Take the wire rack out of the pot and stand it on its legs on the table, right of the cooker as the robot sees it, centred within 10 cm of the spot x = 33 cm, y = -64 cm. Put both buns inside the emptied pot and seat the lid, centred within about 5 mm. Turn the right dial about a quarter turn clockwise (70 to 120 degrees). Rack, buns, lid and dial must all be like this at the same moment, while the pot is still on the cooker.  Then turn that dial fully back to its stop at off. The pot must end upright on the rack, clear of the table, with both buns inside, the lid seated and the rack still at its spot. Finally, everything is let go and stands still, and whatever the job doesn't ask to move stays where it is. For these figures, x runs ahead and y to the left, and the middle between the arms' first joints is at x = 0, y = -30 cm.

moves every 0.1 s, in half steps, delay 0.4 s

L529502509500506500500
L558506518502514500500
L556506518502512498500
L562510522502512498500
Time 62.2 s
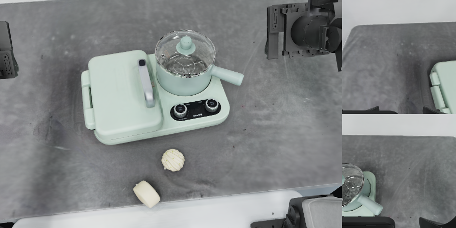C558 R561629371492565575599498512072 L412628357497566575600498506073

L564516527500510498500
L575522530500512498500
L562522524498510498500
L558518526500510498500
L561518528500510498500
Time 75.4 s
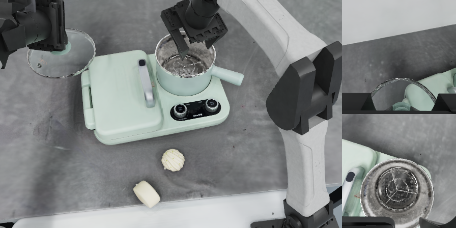C558 R516645384482592533586499550072 L438632383516559579598497482027

L500508500
L500510500
L500508500
L500508500
L500508500
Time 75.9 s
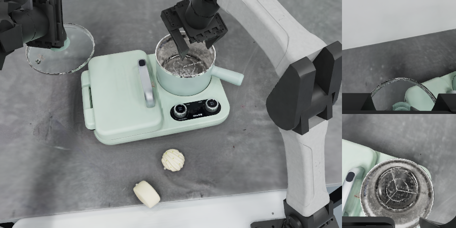C558 R516645384482592534586499550072 L438630384517556581598497482027

L500508500
L500508500
L500508500
L500506500
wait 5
R495512506504492502460
R489520513506484505460
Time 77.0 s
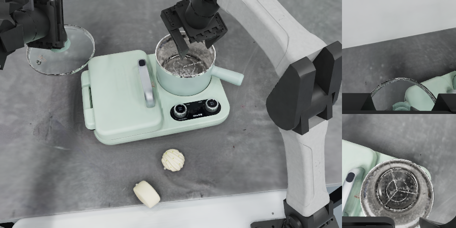C558 R515645384481592534586499550072 L438631384517557580598497482027

R482532520509470509460
R475524528515462514480
R470522535518456516500
R472514539522454518500
R474510540522460518500
R476510534520466516500
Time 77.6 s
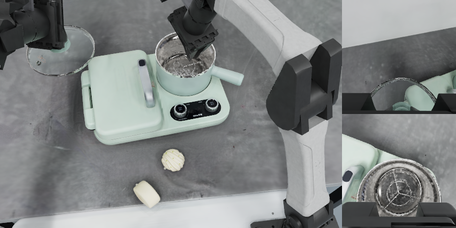C558 R514652385479593531582500557017 L438632384517558580598497482027

R479512526517478512500
R484512522513486509500
R488512517509492507500
R491506513508496505500
R493508511506498505500
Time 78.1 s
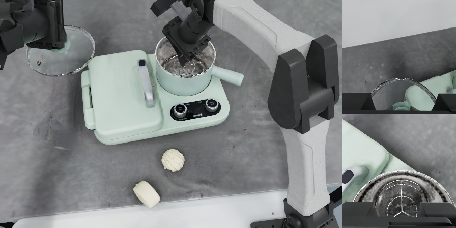C558 R511661389465589530567501575019 L438632384517558580598497482027

R495512508
R498516504
R498518504
R498518504
R496516504
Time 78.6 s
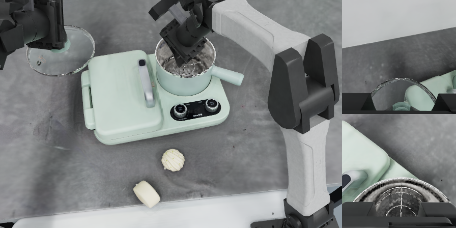C558 R509665391461586532564500577019 L438632384517558580598497482027

R498514502
R500514500
R500510498
R500510498
R500510498
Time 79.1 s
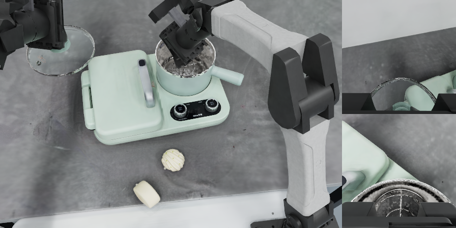C558 R508667392461586533564499577019 L438632384517558580598497482027

R500510498
R500510496
R502508498
R502504498
hold
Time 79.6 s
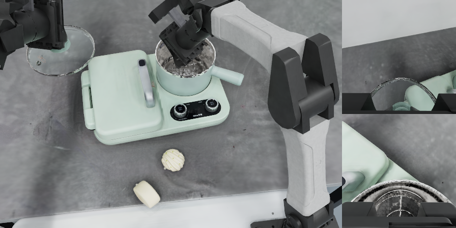C558 R508667392460585534564499577019 L438632384517558580598497482027

hold
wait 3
R500498500500500500481
R500498500500500500481
R500498500500500500493
hold
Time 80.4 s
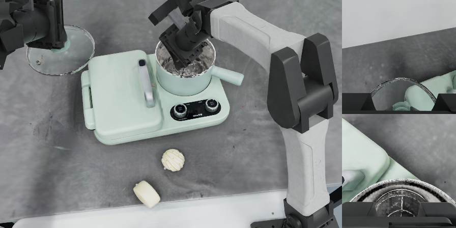C558 R508669392460586532563500578019 L438631384517557580598497482027

hold
hold
R502482498
R505468494
R505452492
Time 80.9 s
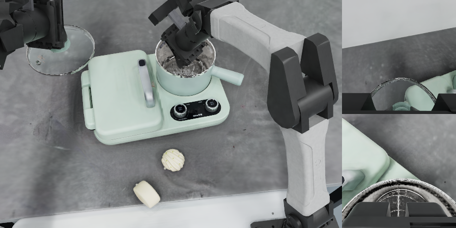C558 R508669392460586532563500578001 L438631384517557580598497482027

R505436494
R502420498
R502414498
R503414494
R505420490
R505428488
R507436487
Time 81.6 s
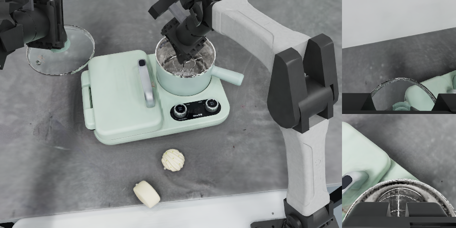C558 R508664391461586532563500578001 L438631384517557580598497482027

R507446487492500495499
R510452483490500495499
R510472481490500495499
R510490479490500495499
R510502479490500495499
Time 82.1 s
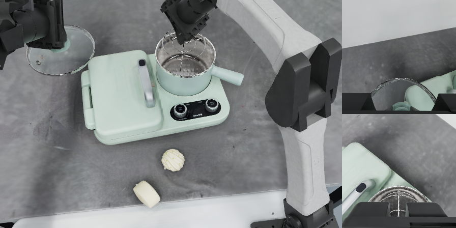C558 R508646393459584536563498578001 L438631384517557580598497482027

R507502487494500497499
R503498492
R502494496
R502494496
R502494496
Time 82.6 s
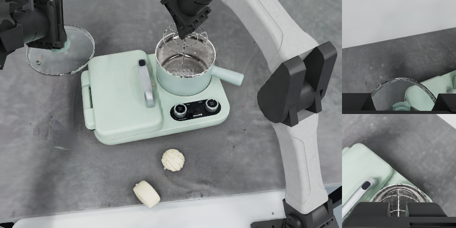C558 R508641392460586533563500578001 L438631384517557580598497482027

R500494498
R500494498
R500494498
R500494500
R500494500
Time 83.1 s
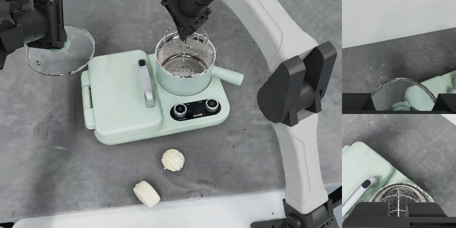C558 R509642391460586532563500578001 L438631384517557580598497482027

R500494500
R500494500
R500494500
R500494500
R500494500
R500494500
R500494500
R500494500
R500494500
R500494500
R500494500
R500496500
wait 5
R527496491
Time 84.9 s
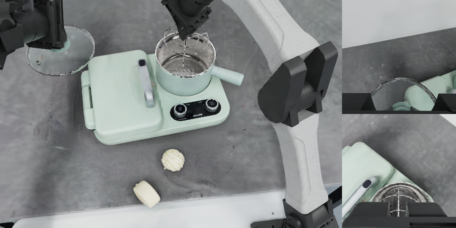C558 R509641391460586532563500578001 L438631384517557580598497482027

R556490482500504500499
R552490483
R558486488
R557492490504500500499
R569504477
R579506478500500498499
R580506480502500498499
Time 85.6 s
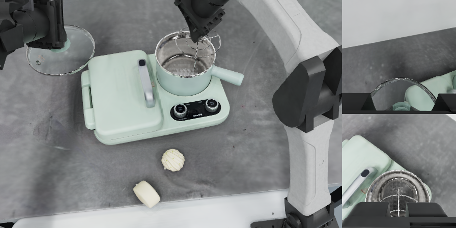C558 R517639388461586533566501575001 L438631384517557580598497482027

R578506480502500500499
R574510479
R576514480502498500499
R577520478
R575524477500498498499
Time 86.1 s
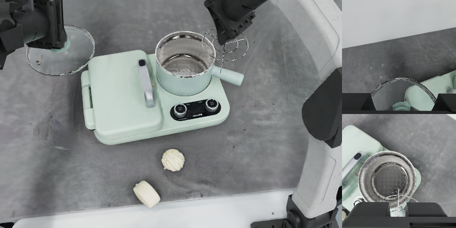C558 R531637383463586534568501573001 L438631384517557580598497482027

R575526477
R574528479502498500499
R547524489
R545532489
R547540489502494500499
